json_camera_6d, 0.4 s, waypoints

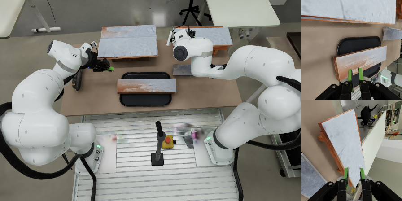R 251 -370 1081, 34 -46 82, 20 -82 -54, 29. L -248 -192 1084, 66 17 73, 74 -29 -60, 17. Camera 1069, -2 -42 -91
{"right": {"position": [0.251, -0.370, 1.081], "rotation": [-0.920, -0.344, 0.187, 0.197, -0.820, -0.538], "gripper": 0.029}, "left": {"position": [-0.248, -0.192, 1.084], "rotation": [-0.114, -0.940, 0.320, 0.743, -0.295, -0.601], "gripper": 0.017}}

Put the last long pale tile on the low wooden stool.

{"right": {"position": [0.177, -0.296, 1.084], "rotation": [-0.912, -0.359, 0.197, 0.098, -0.659, -0.746], "gripper": 0.028}, "left": {"position": [-0.225, -0.297, 1.119], "rotation": [-0.074, -0.929, 0.363, 0.792, -0.276, -0.544], "gripper": 0.000}}
